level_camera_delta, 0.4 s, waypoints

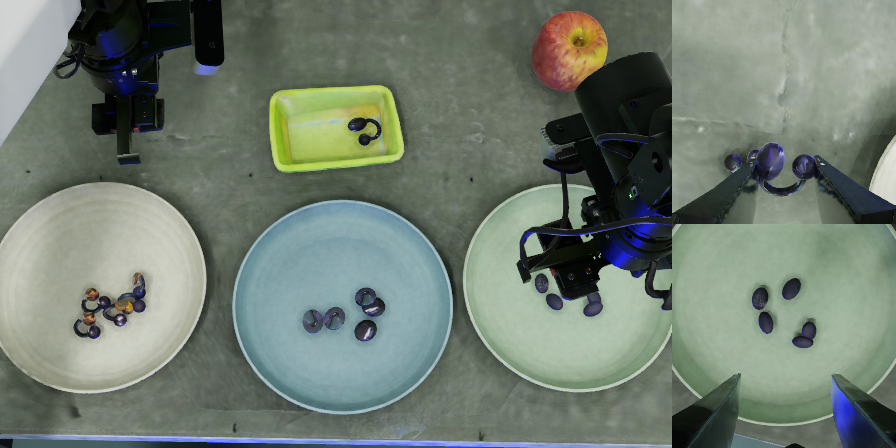R 224 757 233, 0 100 -1, 95 0 30, 45. L -174 802 397, 0 100 0, 9 0 -100, 26. Camera 866, 1 94 34, 100 -1 0

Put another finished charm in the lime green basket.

R500500500500500500499 L498489496497500501492
